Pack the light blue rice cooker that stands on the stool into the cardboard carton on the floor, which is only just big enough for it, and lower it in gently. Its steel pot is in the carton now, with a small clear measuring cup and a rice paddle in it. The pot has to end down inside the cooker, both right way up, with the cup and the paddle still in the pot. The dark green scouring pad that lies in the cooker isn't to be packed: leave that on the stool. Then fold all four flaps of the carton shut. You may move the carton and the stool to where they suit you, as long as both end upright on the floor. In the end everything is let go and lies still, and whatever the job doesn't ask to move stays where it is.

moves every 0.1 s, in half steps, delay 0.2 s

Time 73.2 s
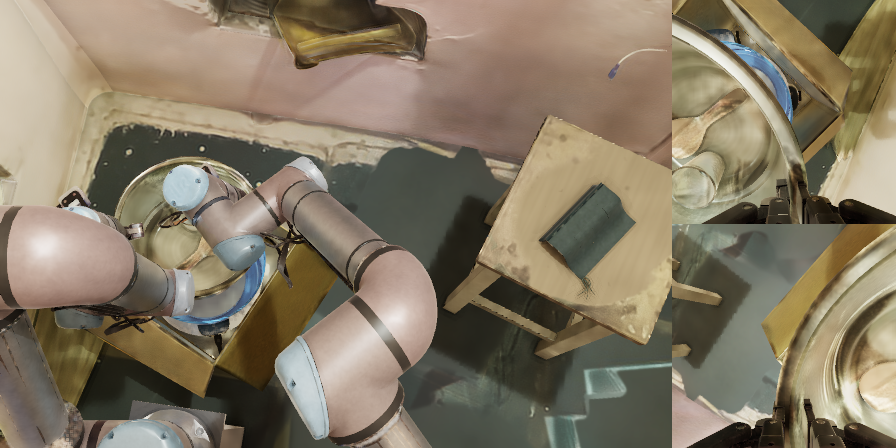C576 R460882346528595509406530483016 L392873332495598519402498482009

R504506500 L500504498
R504516500 L500512498
R506538497498500502490 L502532496
R506558495 L503552494498500502491
R505580491 L503574492
R505598491 L501590490
R503610490 L499604488
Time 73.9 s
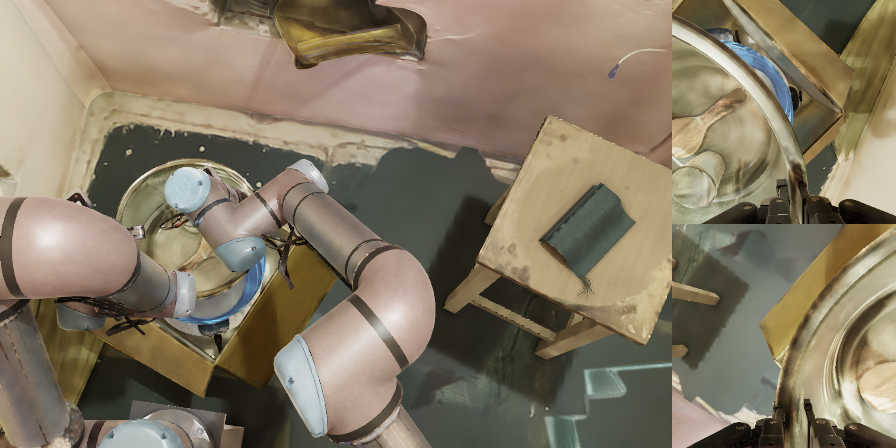C576 R460887345528596509406529482016 L393878332495598519402498481009

R499618488 L495614489
R497622488 L492618487
R492624487 L488622485
R491624487 L486622485
R491624487 L486622485
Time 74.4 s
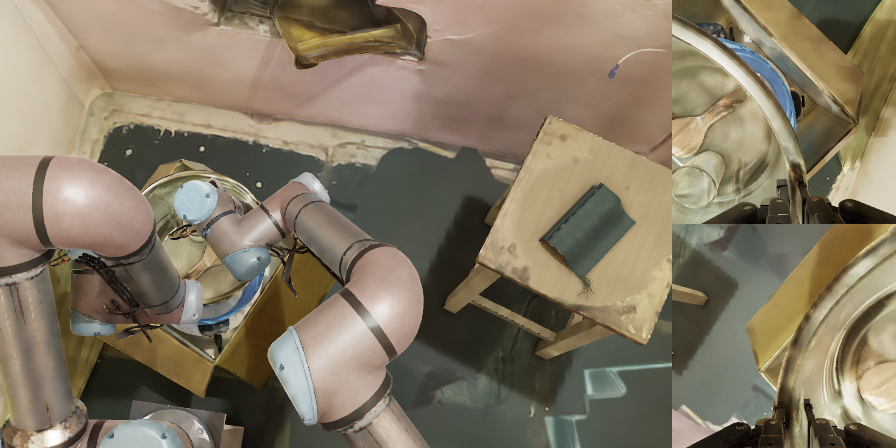C576 R460903343527596509406529482017 L392894330494598519402498482009

R491620487 L487618487
R492614487 L487612487
R493604489 L489602487
R493596489 L489594489
R495586491 L491584489
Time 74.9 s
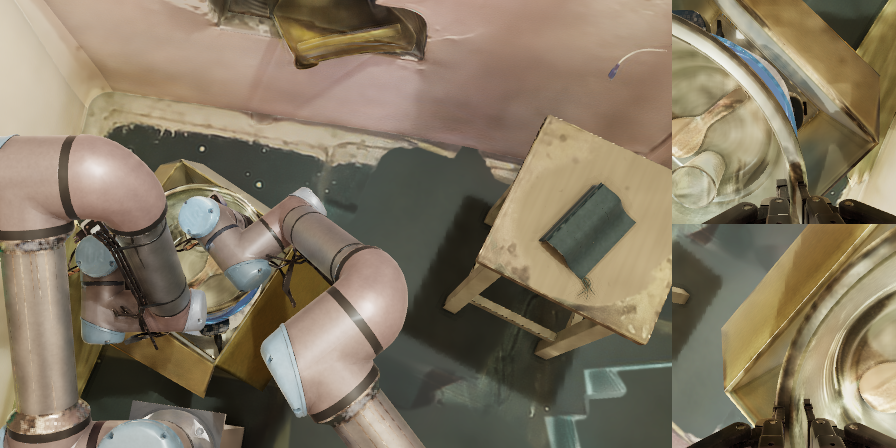C576 R458921342527596509406528482017 L391912328494598519402498482009

R495580491 L491578491
R495570492 L491568493
R495564492 L491562493
R497552494 L493550495
R497544494 L493542495
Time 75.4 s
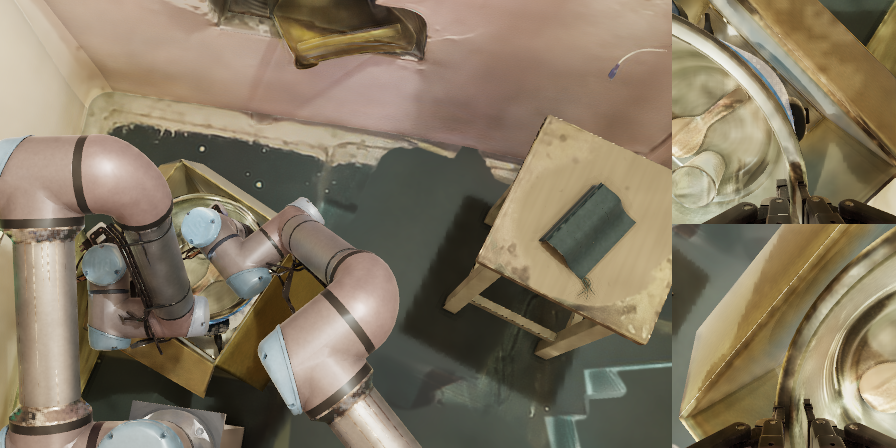C576 R457934340527596509406528482017 L389924327494598519402498482009

R500532496 L496530496
R500524498 L496522496
R500516498 L496514498
R502510500 L498508498
R502506500 L498504500
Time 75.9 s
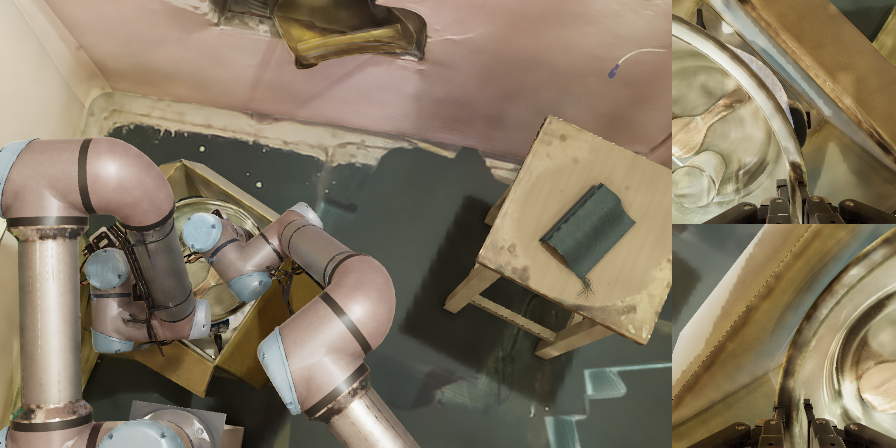C576 R456939340527596509406528482017 L389930326494598519402498482009

hold
hold
hold
hold
R502500500500500502514 L498498500500500502517
R502500500500500502509 L498498500500500502517
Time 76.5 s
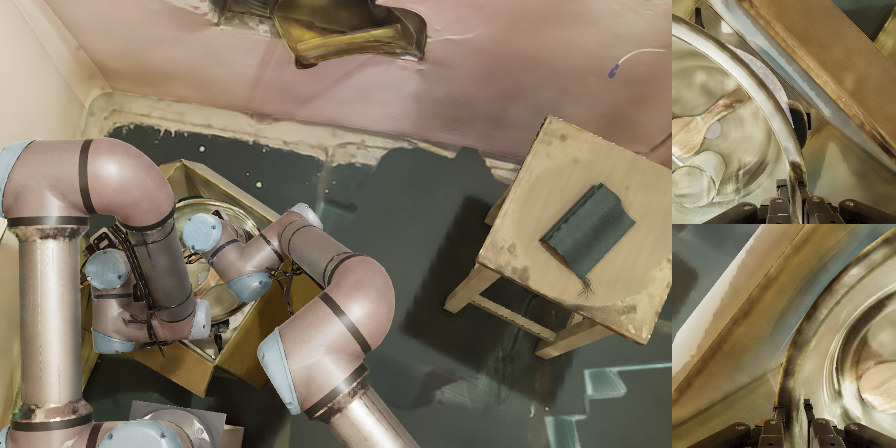C576 R456940340527596509406528482017 L389930326494598519402498482009

R502500500500500502509 L498498500500500502517
R502498500500500500509 L498498500500500502517
R498496502 L502498500500500500509
R496496502
R496494502
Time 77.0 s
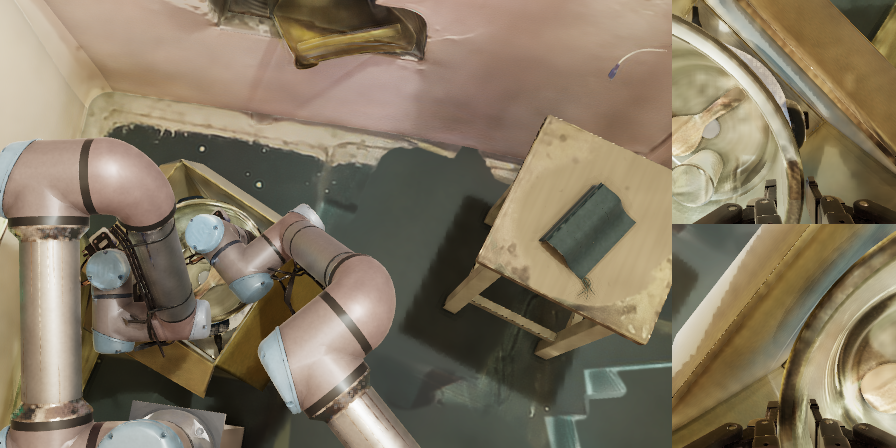C576 R457940339527596509406528482025 L388930326493598519402497482026

R496496502
R496496502
hold
hold
hold
R502492500 L500492502
